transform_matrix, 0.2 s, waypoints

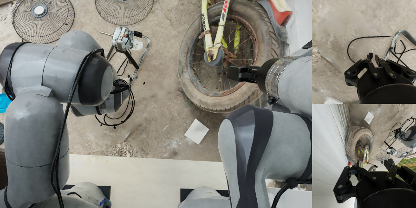R 348 -258 581, 47 1 -88, 1 100 2, 88. L 441 160 21, 0 0 -100, 97 24 0, 26. Camera 101 -35 1141, 27 1 -96, 4 -100 0
right matrix: -0.880 0.007 0.475 0.348 0.014 1.000 0.012 -0.258 -0.474 0.018 -0.880 0.581; gripper: 0.088
left matrix: -0.238 0.971 0.000 0.441 0.971 0.238 -0.002 0.160 -0.002 0.000 -1.000 0.021; gripper: 0.026

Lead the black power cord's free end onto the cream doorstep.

left matrix: -0.258 0.966 0.001 0.442 0.966 0.258 -0.002 0.160 -0.002 0.001 -1.000 0.011; gripper: 0.027
